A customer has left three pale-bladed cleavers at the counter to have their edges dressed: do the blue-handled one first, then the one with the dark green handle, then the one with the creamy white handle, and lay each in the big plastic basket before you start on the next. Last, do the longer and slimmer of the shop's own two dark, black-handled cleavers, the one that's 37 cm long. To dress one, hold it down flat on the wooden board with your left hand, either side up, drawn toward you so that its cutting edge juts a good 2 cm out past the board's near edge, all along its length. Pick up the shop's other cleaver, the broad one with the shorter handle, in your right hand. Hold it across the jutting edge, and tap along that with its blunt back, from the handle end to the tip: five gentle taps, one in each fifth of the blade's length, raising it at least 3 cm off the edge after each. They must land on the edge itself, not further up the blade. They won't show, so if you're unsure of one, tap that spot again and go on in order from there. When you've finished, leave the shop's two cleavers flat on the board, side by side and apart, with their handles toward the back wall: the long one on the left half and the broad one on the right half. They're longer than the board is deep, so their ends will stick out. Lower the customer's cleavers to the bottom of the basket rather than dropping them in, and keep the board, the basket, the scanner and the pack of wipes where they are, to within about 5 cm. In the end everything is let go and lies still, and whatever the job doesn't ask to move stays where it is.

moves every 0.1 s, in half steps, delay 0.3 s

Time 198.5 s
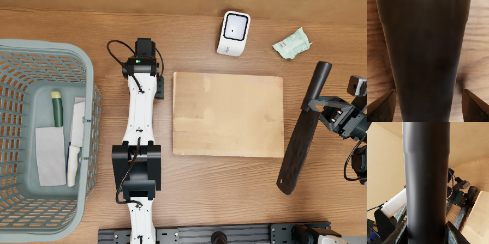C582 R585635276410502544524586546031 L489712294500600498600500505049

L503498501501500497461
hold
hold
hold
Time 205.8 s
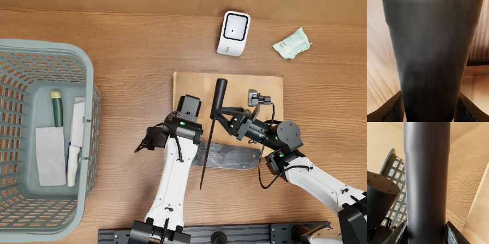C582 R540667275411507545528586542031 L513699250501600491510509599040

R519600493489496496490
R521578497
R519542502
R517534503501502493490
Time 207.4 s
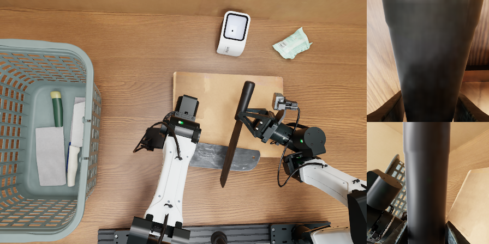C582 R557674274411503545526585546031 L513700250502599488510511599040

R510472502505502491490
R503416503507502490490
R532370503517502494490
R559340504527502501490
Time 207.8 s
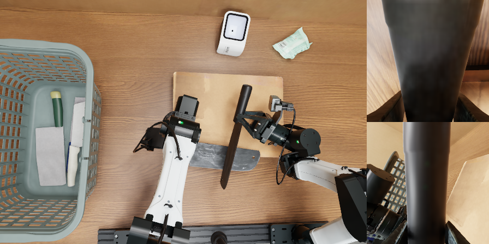C582 R557680273410503543523589540031 L513700250502599488510511599040

R566420505521500501490
R556506503513498500490
R533564496504496500490
R522598490493494499490
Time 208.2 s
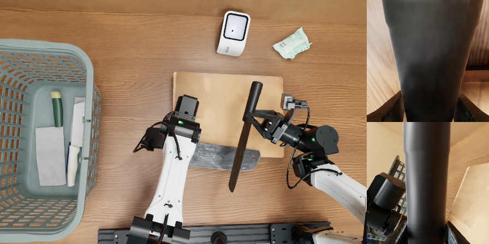C582 R563667273411506546527587541031 L513700250502599488510511599040

R519600489488496499490
R521582493493496499490
R518550496
R514534498501500493490
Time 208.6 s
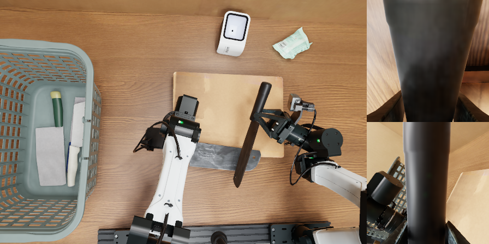C582 R568674273411502546526585547031 L513700250502599488510512599040

R507466501509502491490 L498502496
R503410501511502490490 L498500496
R529370504517502494490 L500500496
R554346508526502499490
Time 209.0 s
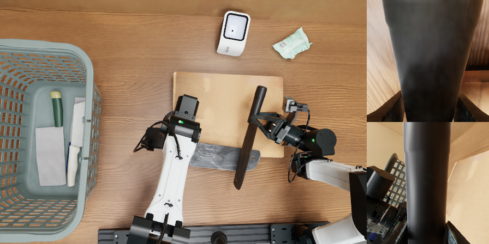C582 R569680273410504543523589540031 L513700250502599488510512599040

R560430510520500500490
R554512508511498499490
R533564500
R522592494494494501490
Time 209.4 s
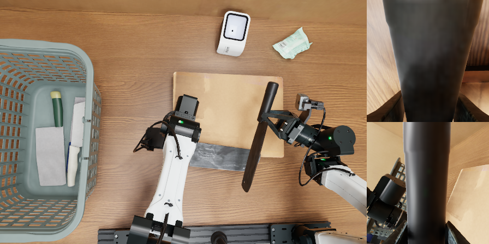C582 R573666273411505546527587542031 L513700250502599488510512599040

R517588490492496502490
R519584489491496500490
R516554492493498499490
R514530496
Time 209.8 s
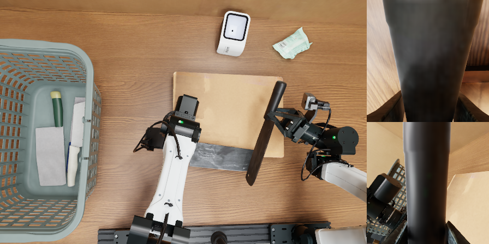C582 R578673274411502546526584547031 L513700250502599488510512599040

R506464499510502493490
R503414501510502493490
R503380501515502493490
R505360502521502497490
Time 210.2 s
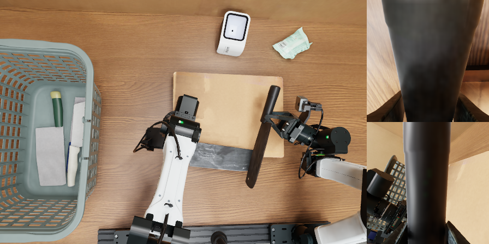C582 R579681273410504543523589540031 L513700250502599488510512599040

R512356508517502499490
R520350510511502499490
R535332510513500499490
R553318509517500499490
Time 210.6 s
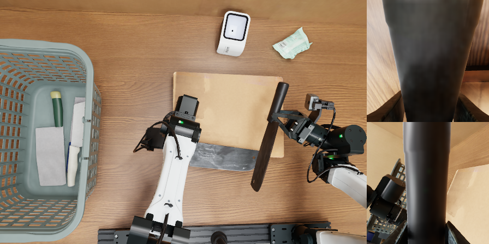C582 R579667273411506544526588540031 L513700250502599488510512599040

R557354500519498498490
R550394488517496499490
R529440482511492499490
R515462484507492501490
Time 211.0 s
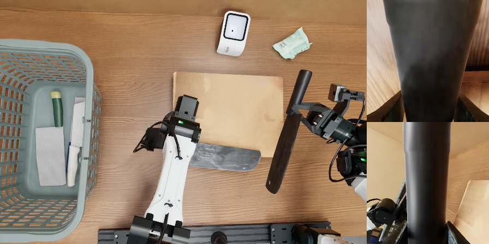C582 R585646276412506547527588539031 L513700249502599488510512599040

R505464487509494500490
R504464489506496499490
R505468491506496499490
R506466493506498499490
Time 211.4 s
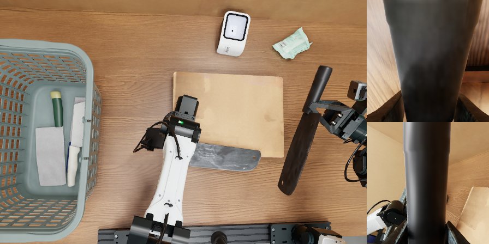C582 R589640275411505546527587542031 L513700249502599488510512599040

R506466493508498498490
R504474494506498499490
R501488497
R500500500
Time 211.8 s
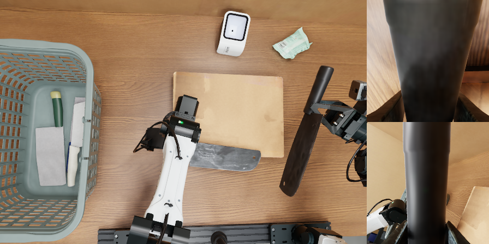C582 R589638275411504545526586543031 L513700249502599488510512599040

R501504502
R502504504
R502504504
R502504504
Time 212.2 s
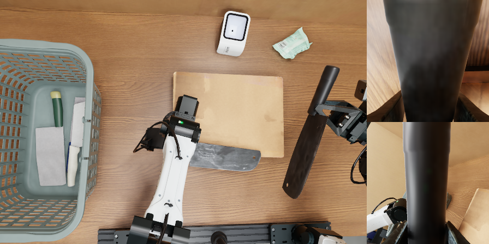C582 R589635274410503544526585546031 L513700249502599488510512599040

R501504502
R501504502
R501504502
R501504502
R501504502
R501504502 L498482501
L498464501
R501502502 L500440504
R501504502 L508416523512500497490
L515388542521500493490
L518370549524500491490
L503368554529508500490
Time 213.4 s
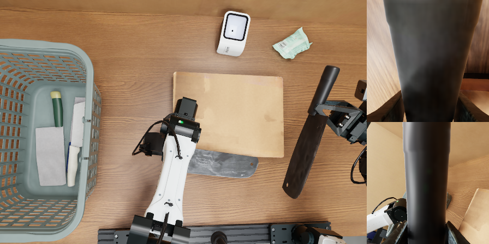C582 R589635274410503544526585546031 L511699244498598479509522597040

L489376558530516508490
R500506520497508497490 L484404574530542513490
R497510537495514494490 L486428584526564514490
R496520568494524483490 L505452588517586508490
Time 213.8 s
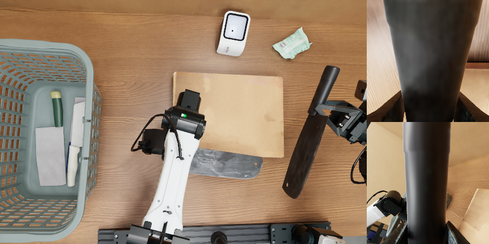C582 R589635274410503544526585546031 L510687246495597477510524597040

R494526591496532473490 L523466582508598503490
R488544598496534458490 L542468577504604494490
R490556597494534445490 L555466576504606485490
R493566580495528432490 L565470573503606479490
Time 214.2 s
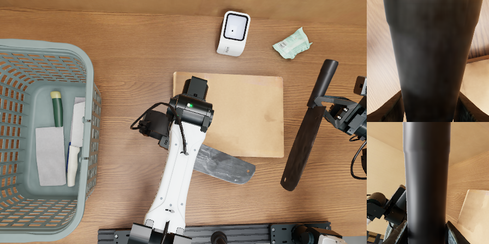C582 R590638280415511552532588535031 L508681255484597484535521591040

R498570567495522423490 L573478572502608475490
R500572544490512416490 L583488570501606473490
R505574529486506412490 L591496568499604470490
R506574508478500409490 L588504565502590471490
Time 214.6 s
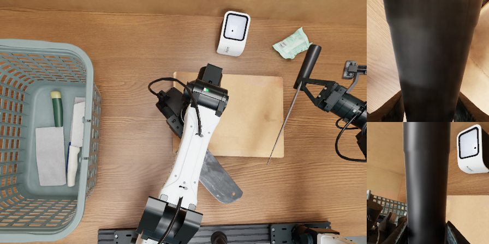C582 R589651293432541560560579513031 L515683265482598487576522561040

R507574492473496409490 L583508565506578471490
R510576478468494407490 L565506558509554476490
R512578468466492403490 L551502558513534481490
R511590475471488410490 L540494554517520483490
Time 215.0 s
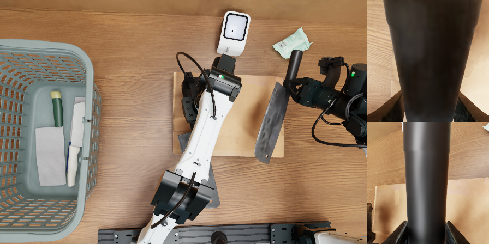C582 R589666293461578549589545498031 L526691274487598486597516519040

R509600482479486417490 L535486552517512485490
R513594494489490443490 L533482547518508487490
R516582497496494462490 L529486539515506489490
R516562497499496478490 L525482530513504490490
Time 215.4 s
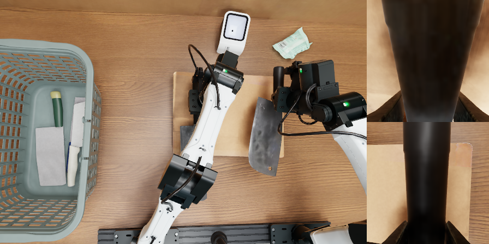C582 R588681286499596527600501499031 L531699279489598485599511502040

R515560489497496484490 L523480527511504490490
R509548482494496487490 L521478521511504490490
R507536481493496490490 L521478521511504490490
R506524484494496492490 L520478519511504490490
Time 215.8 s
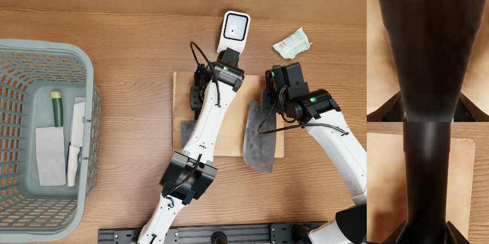C582 R589692288514595527599485501031 L532700282490599488599510502040

R502520486494494492490 L520478519511504490490
R504520485494494492490 L518478516509504491490
R504520485494494492490 L516478515508504494490
R503518488495496494490 L512480512506502495490
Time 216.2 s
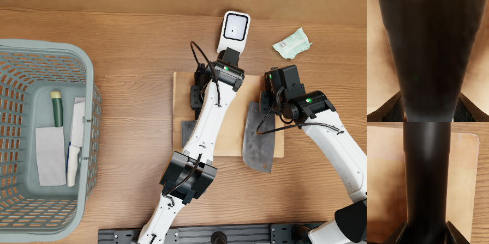C582 R590694287515595526599484501031 L532700282490599488600510501040

R498512492497496495490 L508484507505500497490
R498506496 L502488504
L499490503
L498490501
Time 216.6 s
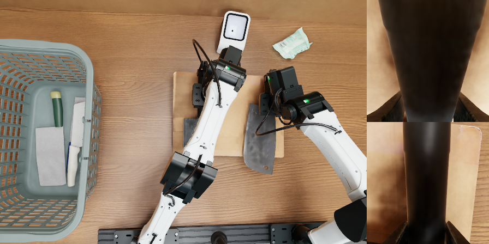C582 R590696286518595524598481503031 L534699284493599491600507500040

L499490503
L497494499
L497494499
L497494499
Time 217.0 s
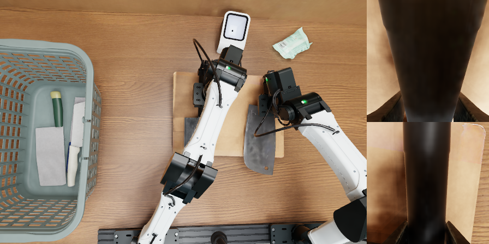C582 R590697286518595524598480504031 L535699285494599492600506500040

L499494498
L499494498
L499494498
L499494498
L499496498
L500496500
L500496500
L500496500
L500496500
R500510500 L500506500
R500520500 L500516500
R501524497 L499522498
R501526497 L498524496
R501516497497502499534 L499516498502500499534
R499508498498502501534 L499514498500500500534
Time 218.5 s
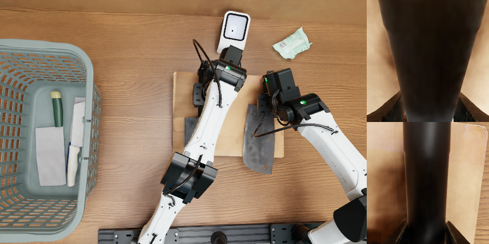C582 R590698286518595525598480504031 L535700284494599491600506500040

R501502497498500501527 L499510498498500501528
R497502493 L497518493
R496474500495500503500 L493502485495500503500
R495446509 L490480478
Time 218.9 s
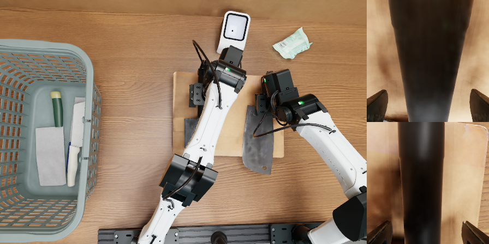C582 R590700287519594526598479503061 L535698285495600494600505500072

R494398525500500504532 L483436459496500502521
R495372531501500506532 L478408442496500502521
R501380484501500506515 L465408415495500503510
R508406437 L459424398495502503500
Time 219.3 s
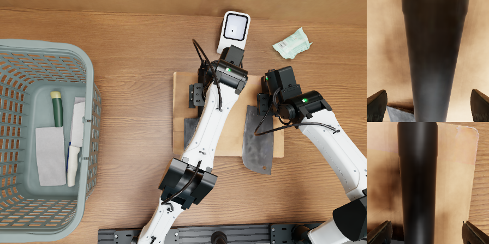C582 R591693286520595524597478504070 L534692283495600494600505500078

R521448380 L458468391489502505500
R528462355 L462502399487502506500
R522478366 L475532437485500507500
R516492387 L489544472487500506500
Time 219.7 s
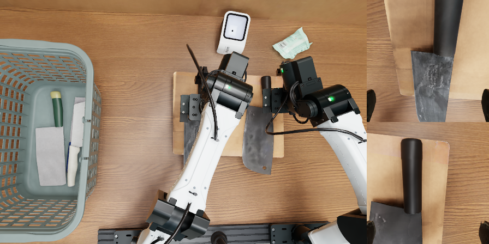C582 R592676283520595524597478504092 L529670270497600498600503500093

R506502433 L497548493489500505500
R500506467 L497546495487500506500
R494506487 L498542496489500505500
R495506489 L499540498489500505500
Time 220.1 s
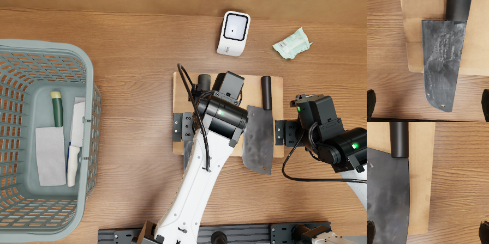C582 R597671262519595525598479505092 L525667260496600497600504500093

R495504489 L499538498491500504500
R493504490 L499532498491500504500
R494502492 L500528500491500504500
R495500494 L500520500495500503500
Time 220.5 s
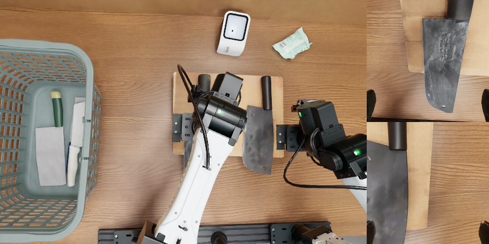C582 R597671260519595525598479505092 L525668259496600496600504500093

R498498496 L500508500
R499498498
hold
hold
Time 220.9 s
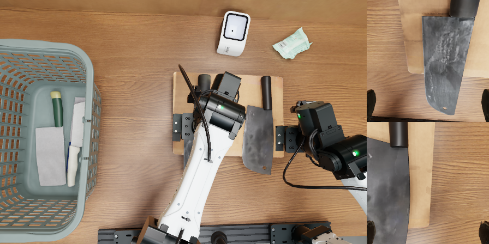C582 R597672259518595524598480504092 L524672259494599492600506500093

hold
hold
hold
hold
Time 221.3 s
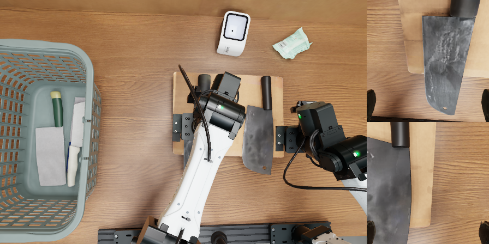C582 R596672259518595524598481504092 L524672259494599492600506500093

hold
hold
hold
hold
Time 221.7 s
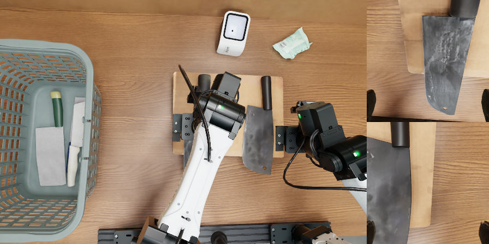C582 R596672259518595524598481504092 L524672259494599492600506500093

hold
hold
hold
hold
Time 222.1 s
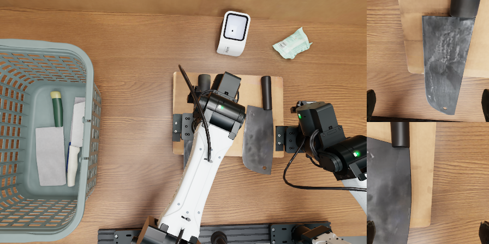C582 R596672259518595524598481504092 L524672259494599492600506500093

done
